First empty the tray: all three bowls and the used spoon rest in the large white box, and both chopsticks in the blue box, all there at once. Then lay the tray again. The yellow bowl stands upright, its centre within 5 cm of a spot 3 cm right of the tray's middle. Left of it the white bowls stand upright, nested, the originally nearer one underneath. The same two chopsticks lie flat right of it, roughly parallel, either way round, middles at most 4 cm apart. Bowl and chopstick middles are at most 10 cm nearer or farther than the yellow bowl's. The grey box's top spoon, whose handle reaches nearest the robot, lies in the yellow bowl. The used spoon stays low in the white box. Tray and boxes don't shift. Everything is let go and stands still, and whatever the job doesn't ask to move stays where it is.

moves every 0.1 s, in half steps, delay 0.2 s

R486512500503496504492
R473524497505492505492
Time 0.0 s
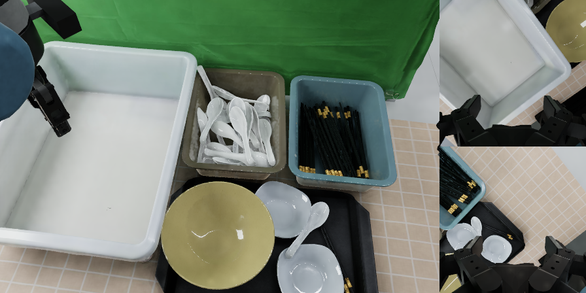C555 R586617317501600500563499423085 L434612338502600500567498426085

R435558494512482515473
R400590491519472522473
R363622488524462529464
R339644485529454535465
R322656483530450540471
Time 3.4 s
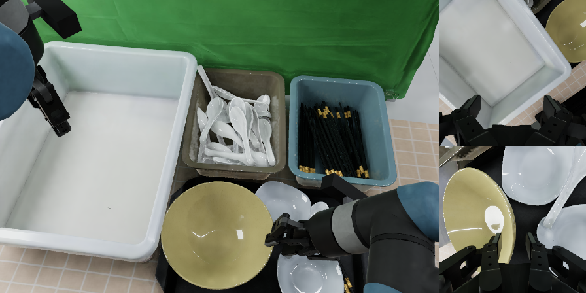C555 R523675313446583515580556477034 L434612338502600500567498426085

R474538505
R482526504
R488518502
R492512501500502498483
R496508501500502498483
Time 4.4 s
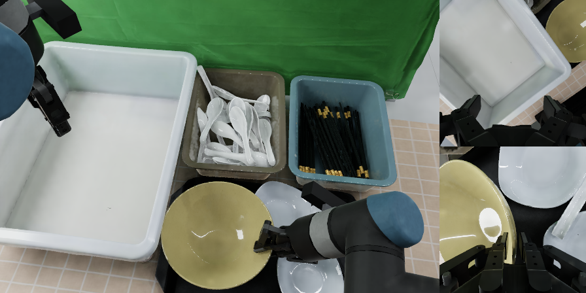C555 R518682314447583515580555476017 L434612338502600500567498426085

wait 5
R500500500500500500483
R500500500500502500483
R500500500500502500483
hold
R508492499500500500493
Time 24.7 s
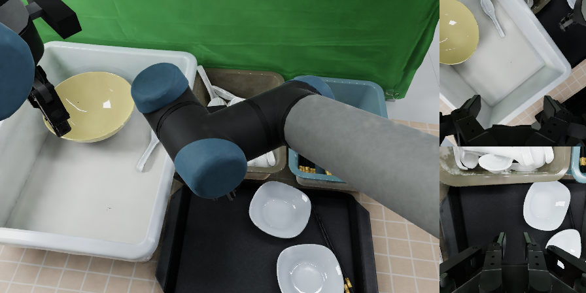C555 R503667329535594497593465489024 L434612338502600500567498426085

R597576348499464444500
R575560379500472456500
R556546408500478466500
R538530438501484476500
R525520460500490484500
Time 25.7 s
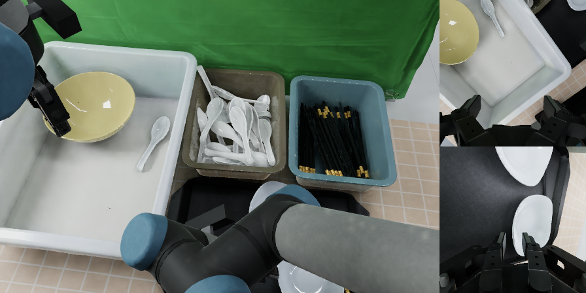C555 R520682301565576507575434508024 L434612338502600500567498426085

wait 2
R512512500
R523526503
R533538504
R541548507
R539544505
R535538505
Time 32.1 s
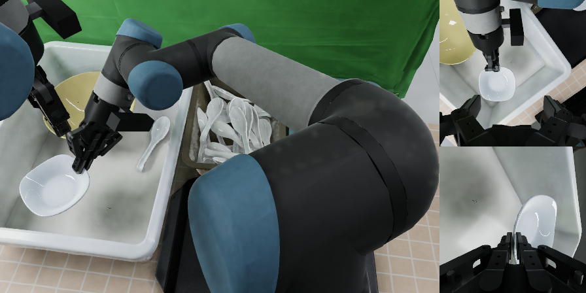C555 R422671349449573454446432451006 L434612338502600500567498426085

R457594483498516500493
R476574489498510500493
R489554491
R495540495
R497528494
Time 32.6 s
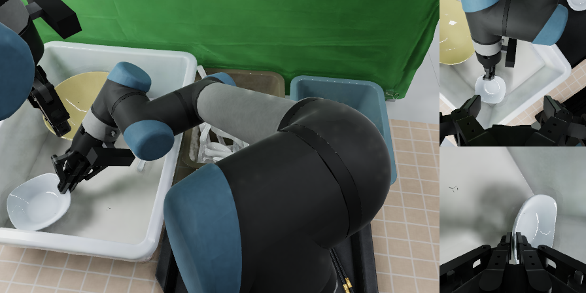C555 R413685347444573461441431458006 L434612338502600500567498426085

R499520496
R499516496498500500515
R499512496498500500515
R499510496498500500515
R499508496498500500515
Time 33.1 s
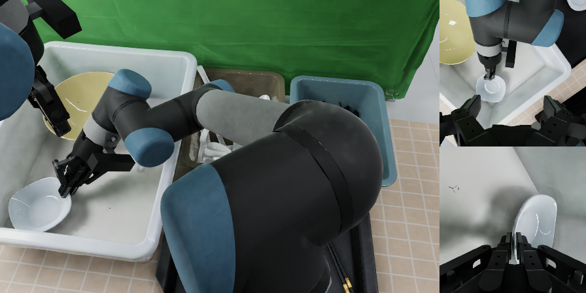C555 R413688347443573461441431458006 L434612338502600500567498426085

R500508498498500500506
R502506498
R502504498
hold
hold
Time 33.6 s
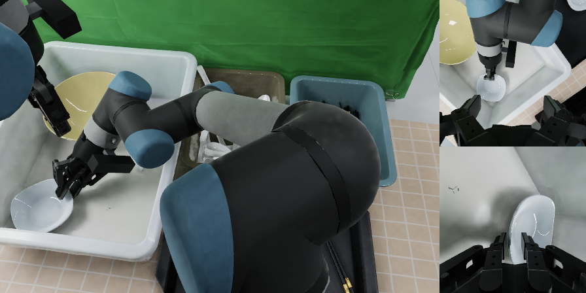C555 R413689346443572460441431459021 L434612338502600500567498426085

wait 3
R511486511
R520472517
R553436523504502497500
R582402527505504495500
R619370519509506489500
R646350507512510482500
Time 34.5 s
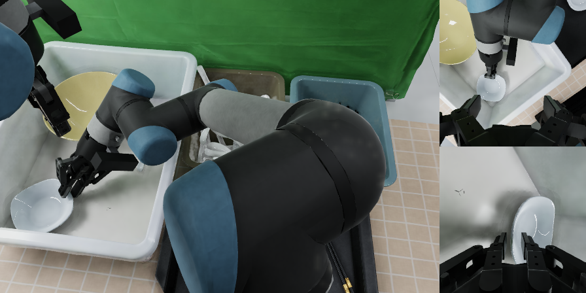C555 R417685348444572460440431459021 L434612338502600500567498426085

R671344494515512478500
R685344482517514474500
R700356472518516471505
R711370464518516469505
R722402455520518467505
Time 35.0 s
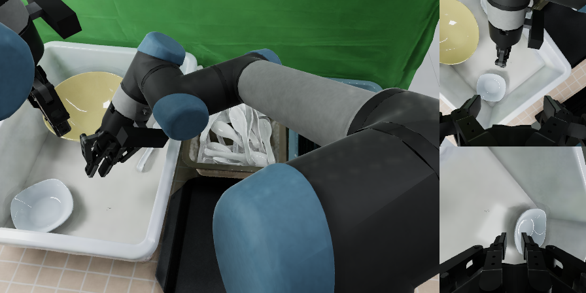C555 R440664348450580468431440459021 L434612338502600500567498426085

R731430445520518467505
R734474439520520465500
R733508433518520465500
R733538429518518465500
R731556429516518466500
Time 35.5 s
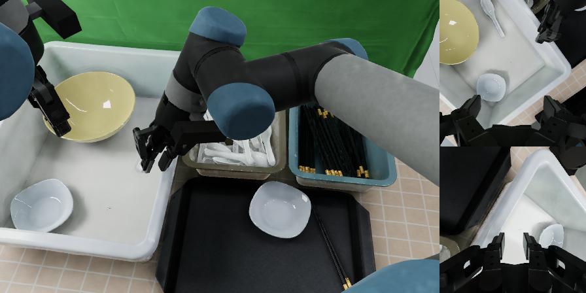C555 R474653341462590480419457461026 L434612338502600500567498426085

R729568429516518466500
R729574429514516468500
R727580432514516468500
R725582432512516468500
R725586432512516468500
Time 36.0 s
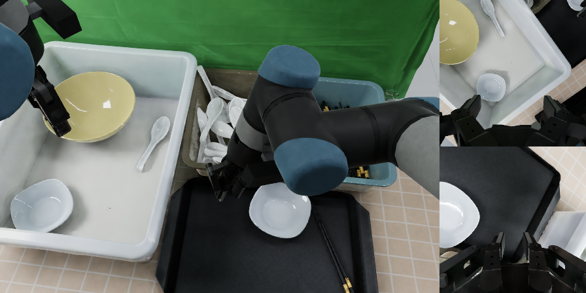C555 R505662331475596489410473465026 L434612338502600500567498426085

R723588432512516468500
R708582438510516470500
R690576443510514472500
R651560454509512477500
R618546464508508483500
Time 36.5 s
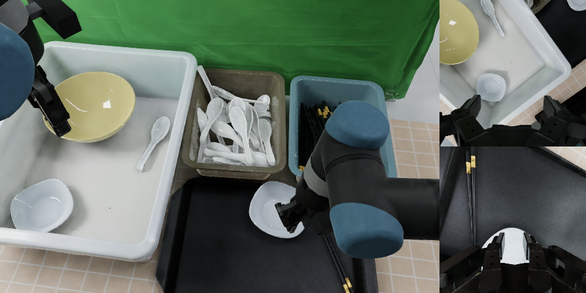C555 R541676321492600497404492473026 L434612338502600500567498426085

R580530477504506487500
R552518485503504492500
R531508492
R518504498
R510500499
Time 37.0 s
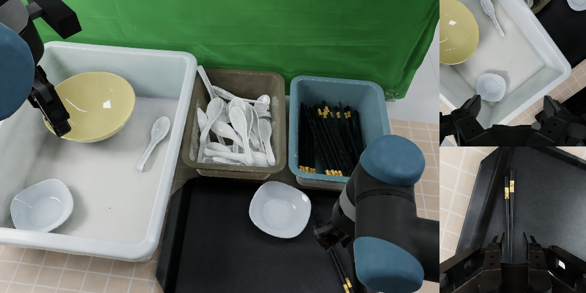C555 R555682316499600500403499476026 L434612338502600500567498426085

R506498501
R504498501
R502498502
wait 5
R500514500
R500528500
R500544500
R500554500
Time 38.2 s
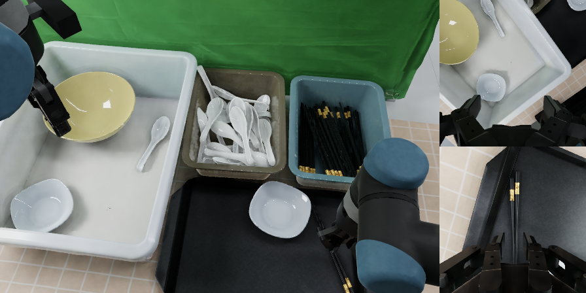C555 R557682316500600500403501476026 L434612338502600500567498426085

R500554500
R500550498
R500542498
R498534498
R498526498
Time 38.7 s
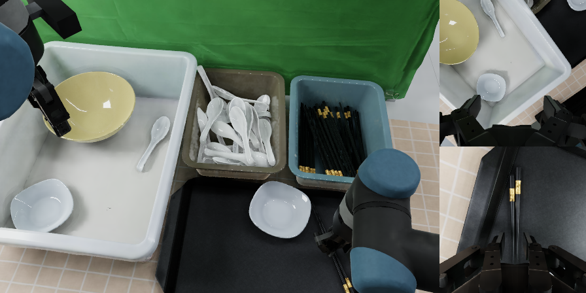C555 R557690316500600501403501476026 L434612338502600500567498426085

R498520498
R500514498
R500508498
R500506498500500500473
R500504500500500500473
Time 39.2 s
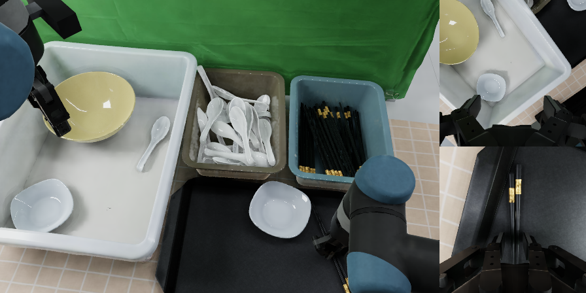C555 R557693316500600501403501476026 L434612338502600500567498426085

R500502500500500500473
hold
R500492500498500500487
R498476498498500500488
R498454498500500500488
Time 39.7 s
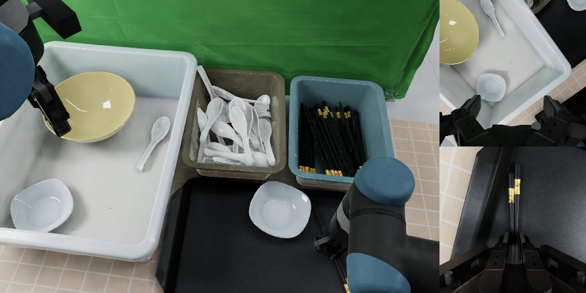C555 R557693316500600501403501476012 L434612338502600500567498426085

R498434500500500500488
R498432500
R498436502
R500450502
R500462502
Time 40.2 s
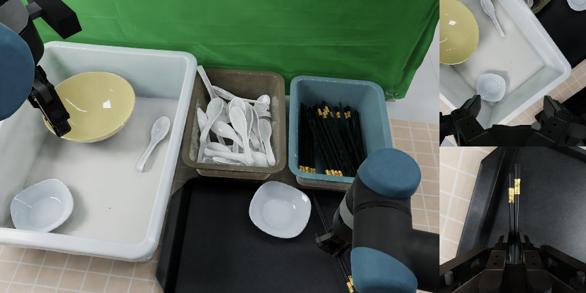C555 R556686316500600500403500476011 L434612338502600500567498426085

R500476502
R500484502
R500490502
R500492502
R500494502
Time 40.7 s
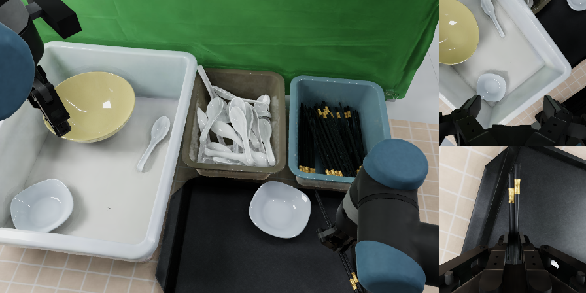C555 R556682316500600500403500476011 L434612338502600500567498426085

R500496502
R500496502
hold
hold
hold
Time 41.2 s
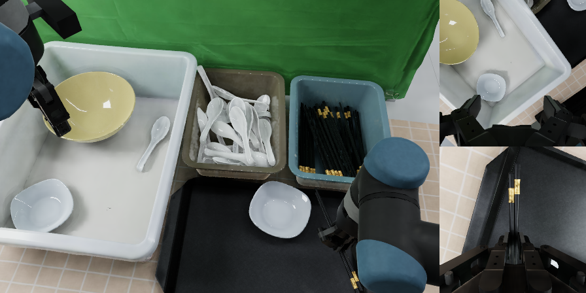C555 R556681316500600500403500476011 L434612338502600500567498426085

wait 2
R498492486
R497484474
R494456454500502500490
R492432441502506500490
R496414468502512498490
R498404502504518497490
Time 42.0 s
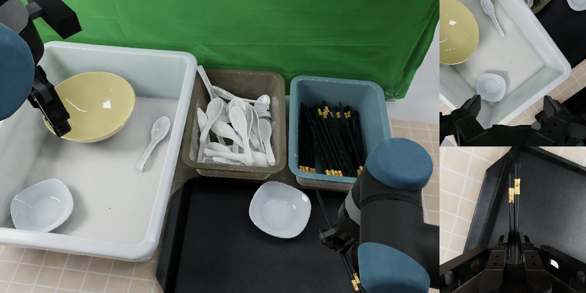C555 R556678314501600501403501477011 L434612338502600500567498426085

R506408574505526495490
R511414632507530495490
R518430683507534495490
R520444715507534495490
R521462735507536493490
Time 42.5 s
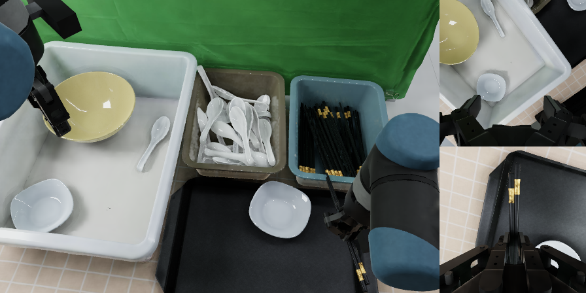C555 R557665318502600503401503486011 L434612338502600500567498426085

R522474745507536493490
R521496749507538493490
R521512751509540493490
R517544724509542491490
R514572698509542491490
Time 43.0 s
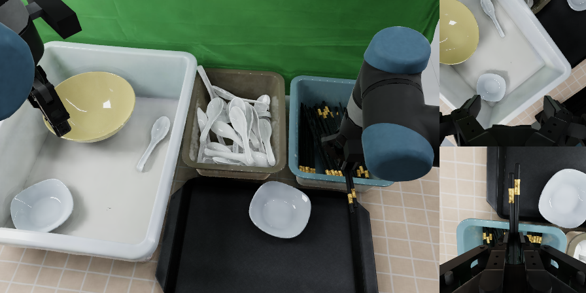C555 R560659356507600506400506507011 L434612338502600500567498426085

R508606638507540491490
R501632587507538491490
R498630545505528493490
R496620517503520496490
R496596503502512498490
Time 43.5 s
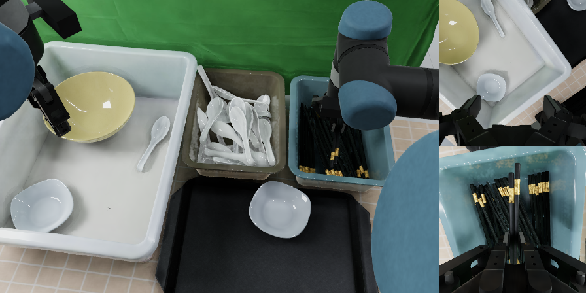C555 R562672379513599508404510527011 L434612338502600500567498426085

R497576496500508498490
R497554494
R497540494
R497526496
R497518496
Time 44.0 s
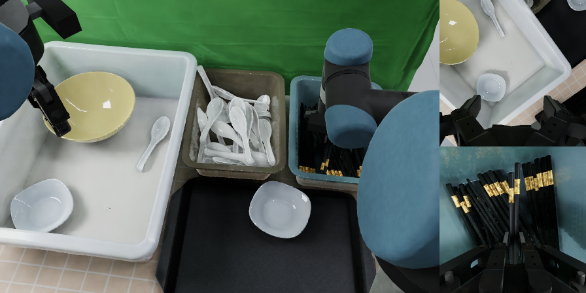C555 R562683380515599508406511533011 L434612338502600500567498426085

R499514496500500500514
R499512496500500500511
R499510496500500500511
R499508496500500500511
R500506498500500500505
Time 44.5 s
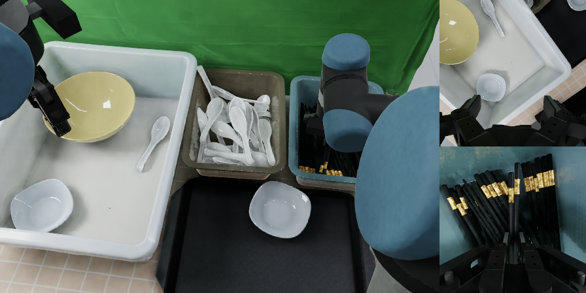C555 R562685380515599509406511533018 L434612338502600500567498426085

hold
hold
hold
hold
hold
